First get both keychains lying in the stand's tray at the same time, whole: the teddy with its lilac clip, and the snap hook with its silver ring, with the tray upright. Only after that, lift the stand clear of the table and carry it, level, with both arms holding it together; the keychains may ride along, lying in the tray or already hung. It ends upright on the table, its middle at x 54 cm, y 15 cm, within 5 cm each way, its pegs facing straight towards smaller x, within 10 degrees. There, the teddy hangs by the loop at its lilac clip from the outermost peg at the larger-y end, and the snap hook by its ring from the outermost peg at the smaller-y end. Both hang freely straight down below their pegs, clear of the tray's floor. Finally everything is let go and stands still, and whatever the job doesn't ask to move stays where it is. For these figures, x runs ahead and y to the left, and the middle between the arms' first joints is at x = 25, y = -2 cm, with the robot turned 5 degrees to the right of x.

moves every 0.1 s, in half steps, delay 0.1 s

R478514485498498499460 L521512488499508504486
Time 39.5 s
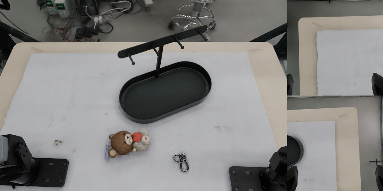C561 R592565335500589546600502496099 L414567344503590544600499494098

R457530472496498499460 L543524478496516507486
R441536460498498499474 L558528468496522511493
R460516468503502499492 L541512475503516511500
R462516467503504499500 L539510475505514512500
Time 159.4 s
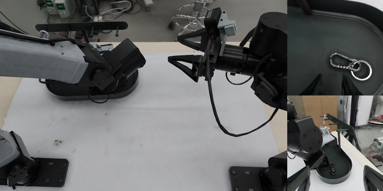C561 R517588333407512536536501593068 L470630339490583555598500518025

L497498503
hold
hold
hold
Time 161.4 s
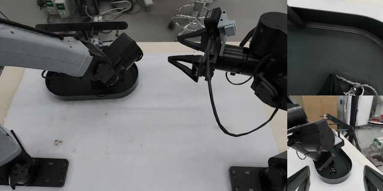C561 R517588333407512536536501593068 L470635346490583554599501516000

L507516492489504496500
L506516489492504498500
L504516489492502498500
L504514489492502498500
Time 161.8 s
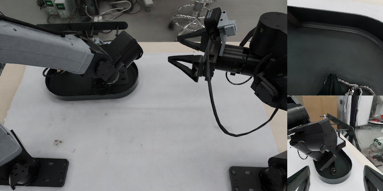C561 R517588333407512536536501593068 L470635347490584553599501516000

L500500500500500500500
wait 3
L501500496
L502500494
L501500490496502499500
L502500488
L502502488
L502504488
L502506488
L502508488495502496500
L498506487495502496500
L498506487492500498500
L492506485490500497500
L490506484489498496500
L491506482487498494500
L490504480485496495500
L493504477485496495500
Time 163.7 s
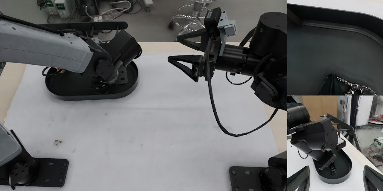C561 R517588333407512536536501593068 L469636346490586550599501516000

L499502477487494494500
L504502474488494492500
L508502475486494491500
L512502476487496489500
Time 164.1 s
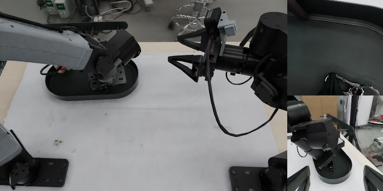C561 R517588333407512536536501593068 L468636344488589545598503519000

L515502478487498489500
L517502478488498490500
L519502479488498492500
L521504481488498492500
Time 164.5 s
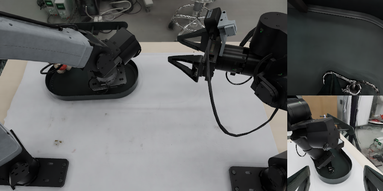C561 R517588333407512536536501593068 L469636342490591541598502520000

L521504481488498492500
L521506481487498494500
L521506481487500494500
L524506483488500492500
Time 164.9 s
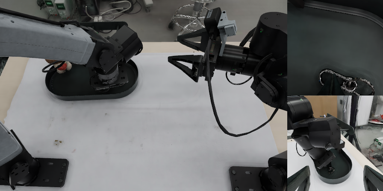C561 R517588333407512536536501593068 L470635342491592537598502521000

L525506481487500494500
L525506481487500494500
L527506481487500494500
L525506481489502494500
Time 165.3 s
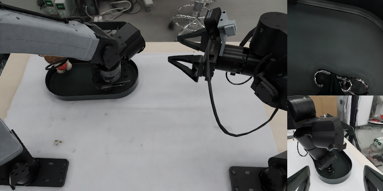C561 R517588333407512536536501593068 L472635342491594533598501522000

L524506483489502494500
L521506486489502494500
L518506489491500495500
L514506488493500496500
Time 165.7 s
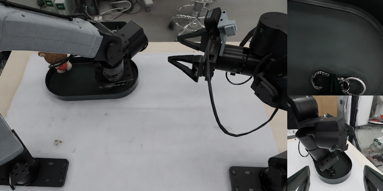C561 R517588333407512536536501593068 L474636342493595531598501521000

L511506487493500496500
L509506486493500496500
L509506486493500496500
L509506486492500498500
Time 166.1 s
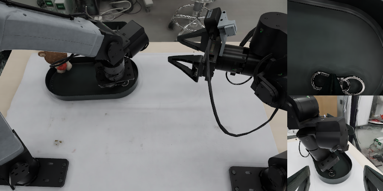C561 R517588333407512536536501593068 L475636342493595531598500521000

L508506488494500498500
L506506489
L505506491
L503506490
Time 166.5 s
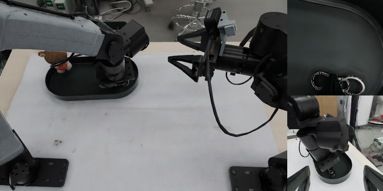C561 R517588333407512536536501593068 L475636342493595530598500522000

L503506490
L502504492
L500504494
L499504496
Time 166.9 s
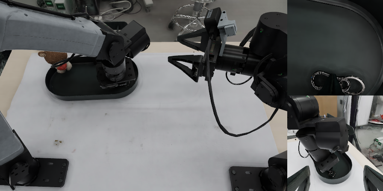C561 R517588333407512536536501593068 L476636341494595530598500522000

L499504497
L498504499502494501500
L496504501506486502500
L494504505507480504500
L492504506509476505500
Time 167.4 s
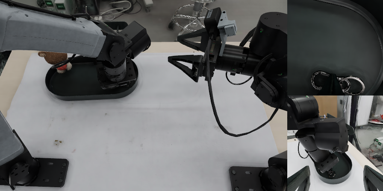C561 R517588333407512536536501593068 L476636341493595531597499526000

L493504510511472506500
L492504512513472506500
L491504514513470506500
L489504513511470506500
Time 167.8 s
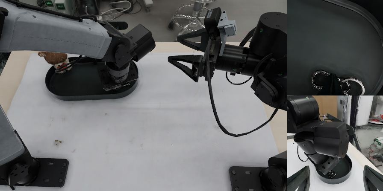C561 R517588333407512536536501593068 L476636341487594533594501535000

L489504515511470506500
L486504517513470506500
L486504517513468506500
L484504518513468506500
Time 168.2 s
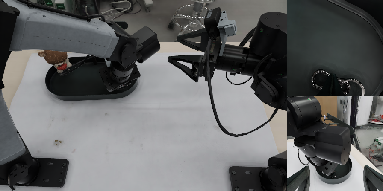C561 R517588333407512536536501593068 L476636341480592534588501548000

L483506520513468506500
L483506520512468508500
L483504520512470508500
L481506521512470508500
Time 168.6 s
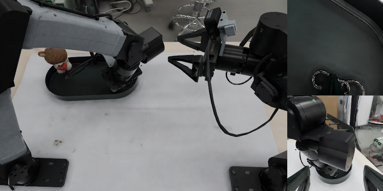C561 R517588333407512536536501593068 L476635342474591533581501559000

L481506521510470507500
L479506521510468507500
L479506521510468507500
L479506521510468507500
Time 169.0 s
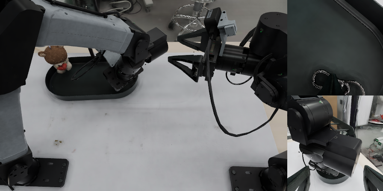C561 R517588333407512536536501593068 L476635342468590531572502569000

L477506520510470507500
L477506520510470507500
L477506520508470507500
L474506521508468507500
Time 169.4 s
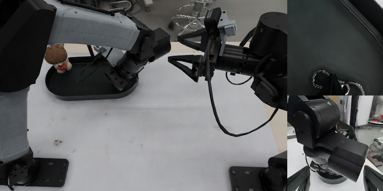C561 R517588333407512536536501593068 L476635343463589528563502577000

L474508523508468507500
L472508523509468505500
L473508521507474504500
L474508521505482504500
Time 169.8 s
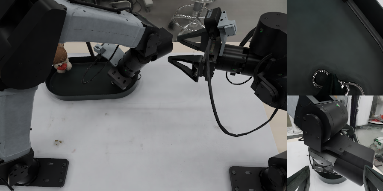C561 R517588333407512536536501593068 L475635343459588525554501584000

L475508519505488504500
L476508517503490505500
L476508517503492505500
L478508518503494505500
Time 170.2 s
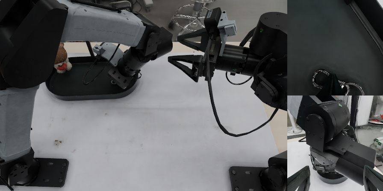C561 R517588333407512536536501593068 L475635343458588524551501586000

L478508518503494505500
L476508517503494505500
L478506518503494505500
L478506516503494505500
L478506516503494505500
L478504516503494505500
L478504516503494505500
L478504516503494505500
L478502516503494505500
L478502516503494505500
L478498516503494505500
L478496516503494505500
L481496513503494505500
L486496512503496503500
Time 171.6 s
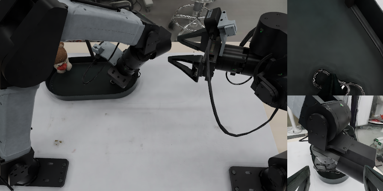C561 R517588333407512536536501593068 L474635344457587523550501587000

L488496513
L488496513
L488496513
L490496512
L493498508
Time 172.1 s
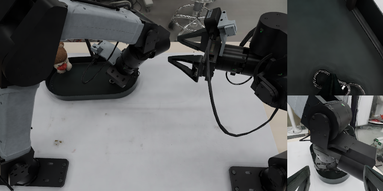C561 R517588333407512536536501593068 L473635344457587522549502587000

L496498507
L499498504
L499498504
hold
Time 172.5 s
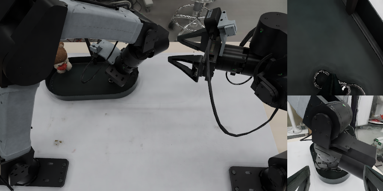C561 R517588333407512536536501593068 L472635345456587523549501587000

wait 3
L503496499502502501500
L503494499503504503500
L503494497505508506500
L504492495505508506500
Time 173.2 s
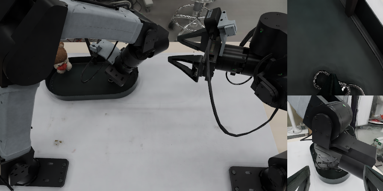C561 R517588333407512536536501593068 L472635346455586524549501587000

L503494490501520503500
L505496485500532500500
L507492479496542499500
L508492475492546498500
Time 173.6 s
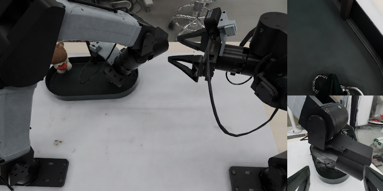C561 R517588333407512536536501593068 L471635346457584532557498582000

L509492471490548499523
L510492469490550499523
L513492473490552499513
L515492473492552500500
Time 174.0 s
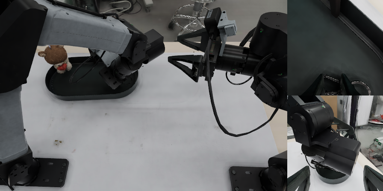C561 R517588333407512536536501593068 L471635345464585539572499569022

L513492473491554501500
L513492473491554501500
L513492473491552501500
L512492474489552501500
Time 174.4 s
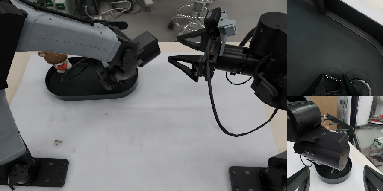C561 R517588333407512536536501593068 L471635345473585545585499552023

L514494477486550498500
L515494480482546497500
L514494481481544494500
L513496485481542494500
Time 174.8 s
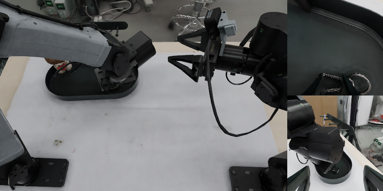C561 R517588333407512536536501593068 L472635344482588545594502533023

L513496485480542491500
L513496485480542491500
L512496483483532493500
L512494483490524493500
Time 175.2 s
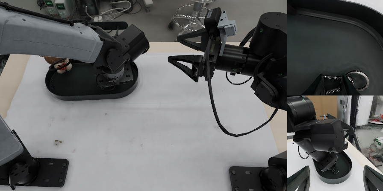C561 R517588333407512536536501593068 L473635344490591540598503519023

L510494482494516494500
L509492484495510494500
L509492486496508492500
L509492486498508493500
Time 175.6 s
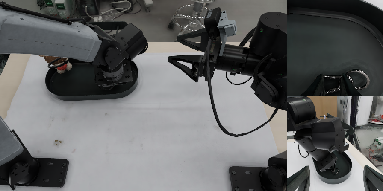C561 R517588333407512536536501593068 L473635344492592538599503514023

L506492489497506495500
L506492495
L504494499
L502496501
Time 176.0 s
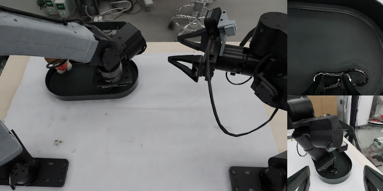C561 R517588333407512536536501593068 L474635342495593536599501512023

L499496502
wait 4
L498496499
L498492499
L496492499502500501495
L492494498500500500495
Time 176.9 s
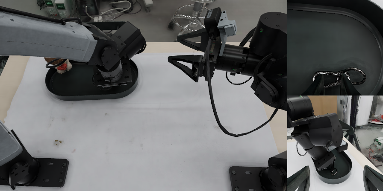C561 R517588333407512536536501593068 L474634342496593537599500512021

L491498495499500502495
L490502493497502501495
L490506493497502503495
L490506493497502503495
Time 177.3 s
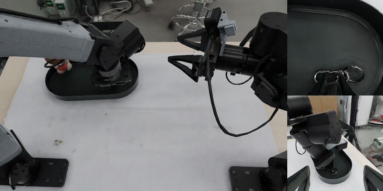C561 R517588333407512536536501593068 L474633342497593538599499511014

L492506493497502501495
L492508493497502501495
L495508496
L496510499
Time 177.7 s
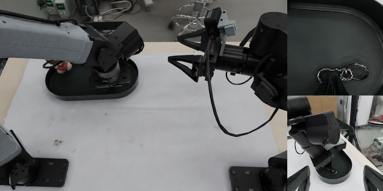C561 R517588333407512536536501593068 L473633341496593537600500510004

L498508499
L498508499
L498508499
L498508499
L498506499
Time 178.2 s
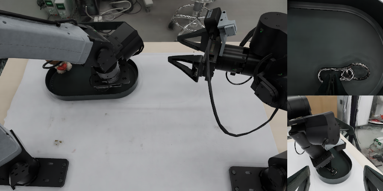C561 R517588333407512536536501593068 L473634341496593537600500510004

L498506499
L500504500
L500504500
L500504500
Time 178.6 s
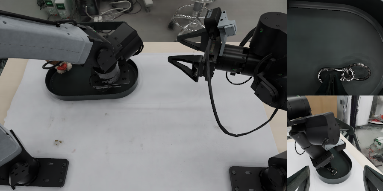C561 R517588333407512536536501593068 L473634341497593537600500510004

hold
hold
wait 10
L499502502
L499504502
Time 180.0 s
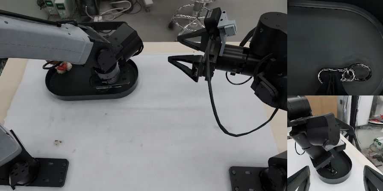C561 R517588333407512536536501593068 L473634341496593537600500510004

L497506501
L498506499
L497508497
L497508497
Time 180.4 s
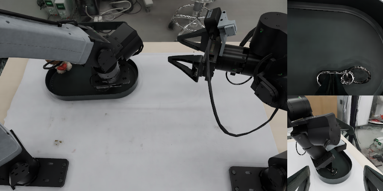C561 R517588333407512536536501593068 L473635342497593537600499510004

L497508497
L497508497
L497508497
L495508496
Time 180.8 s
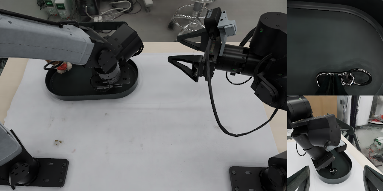C561 R517588333407512536536501593068 L473635342497593537600499510004

L495508494
L495508494
L495508494
L500500500500500500500
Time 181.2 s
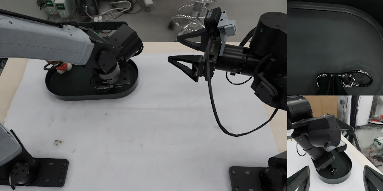C561 R517588333407512536536501593068 L473636342497593537599499510004

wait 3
R508500496 L498502499500498500505
R514498494 L499502497499496502505
R522498490 L499502497499494502500
R523500486 L499504497499492502500
R522504482 L499502497503484503500
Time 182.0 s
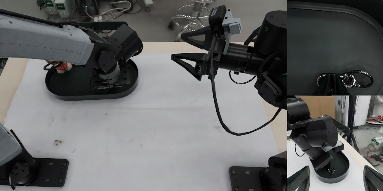C561 R519586333408511538539501592068 L473636342497593538599499511008

R519510479 L498502499505478504500
R514510481498494499500 L497502501505478504500
R507510483500494500500 L497500501505474504500
R502512486 L497500501507470504500
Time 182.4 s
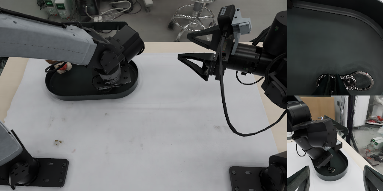C561 R522585332408511538539501592068 L472636343493592539598499521008

R500512487 L499500502509466505500
R501510490 L499500502509464505500
R501508490 L499500504509464505500
R500506492 L499500504509462505500
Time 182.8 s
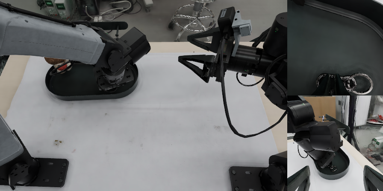C561 R523587331408511537538502593068 L472636343484590540593500536008

R499502496 L499500504510462503500
L499500504510462503500
L499502504508462502500
L501502503508464502500
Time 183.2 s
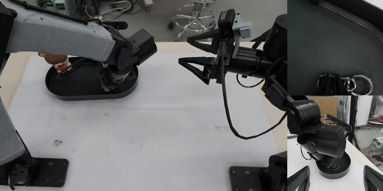C561 R522587331407511536537501593068 L472636343476589539587501550008

L501500503508464502500
L501502503508464502500
L504502501506464502500
L504502501506464502500
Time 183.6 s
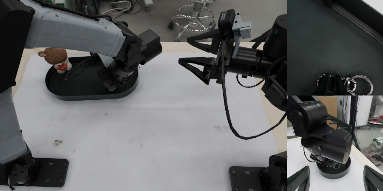C561 R522587331407511536537501593068 L472635343467588535575502566008

L506502502506464502500
L506502502506464502500
L506502502506464500500
L505502504506462500500
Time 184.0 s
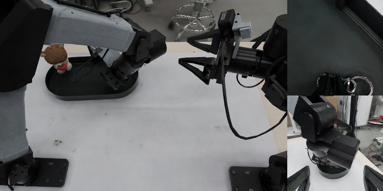C561 R522587331407511536537501593068 L472635343460586530565503576008

L505502504506462500500
L508502502507462498500
L510502503505472497500
L508504502506482495500
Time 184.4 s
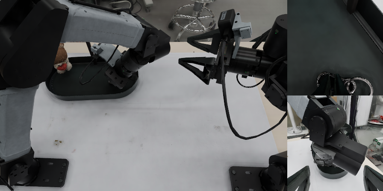C561 R522587331407511536537501593068 L472635343453585525551503586008

L508502500504490495500
L506502500501494496500
L506502500501494498500
L506502500
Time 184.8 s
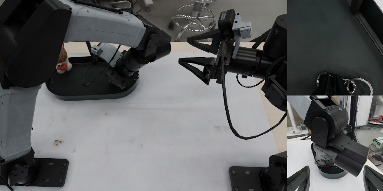C561 R522587331407511536537501593068 L472635343453585524548501588008

L508502500
L506502500
L504502499
hold
